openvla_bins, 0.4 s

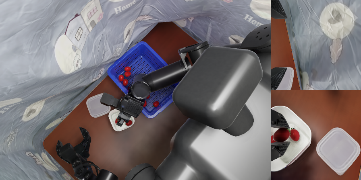R -73 151 1197, -21 36 91, 36 -83 42, 30. L -301 197 1081, -44 -54 72, 84 -53 11, 103. Camera 1273, 0 -22 -98

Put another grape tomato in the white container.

126 132 137 127 129 128 112 128 128 128 128 128 128 255
